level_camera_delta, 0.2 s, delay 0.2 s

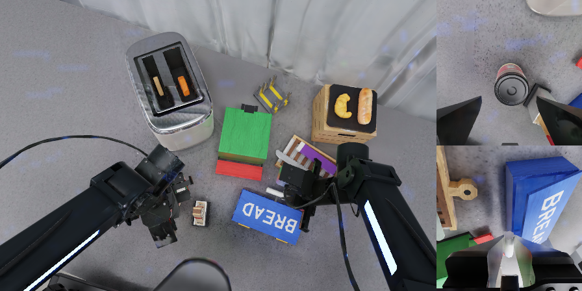R 169 714 62, -54 84 -1, -35 -23 -91, 13. L -132 673 56, 1 100 3, 94 -2 35, 73. Camera 797, 0 97 26, 100 0 0

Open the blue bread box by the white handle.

R487452469506500497487 L500500500500500500501
